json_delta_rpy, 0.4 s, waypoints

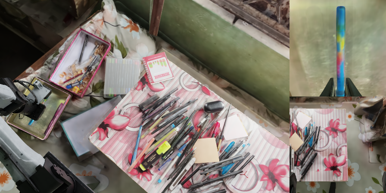R 274 -276 418, 45 0 -89, 0 -100 0, 98. L 87 590 -112, 10 22 -97, 18 -96 -20, 14. Camera 161 77 774, 26 21 -94, 62 -78 0

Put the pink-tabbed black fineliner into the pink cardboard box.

{"right": {"position": {"x": 0.0, "y": 0.1, "z": 0.0}}, "left": {"position": {"x": 2.4, "y": -4.1, "z": -1.3}, "rotation": {"roll": -0.1, "pitch": -0.8, "yaw": -0.4}, "grip": 0.25}}
